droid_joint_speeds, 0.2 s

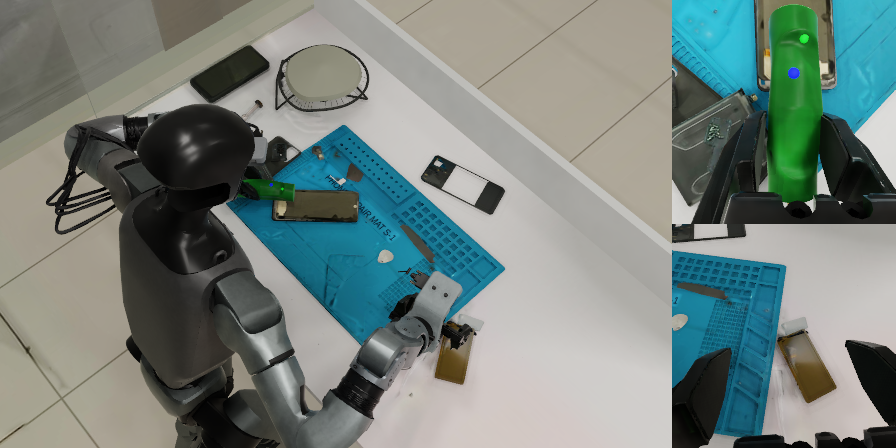R joints 1 -62 -35 -31 73 65 4, 270 -256 145, 73 19 -66, 24 -97 0, 79. L joints 3 72 5 -33 -50 51 -23, 214 182 43, 39 -43 -81, -70 -72 5, 32. Camera -201 -585 1284, 33 42 -85, 79 -62 0

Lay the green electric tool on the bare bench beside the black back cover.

[0.00, 0.00, 0.00, 0.00, 0.00, 0.00, 0.00, 0.03, 0.45, -0.43, 0.85, 0.21, -0.31, 0.38, 0.47, 0.79]
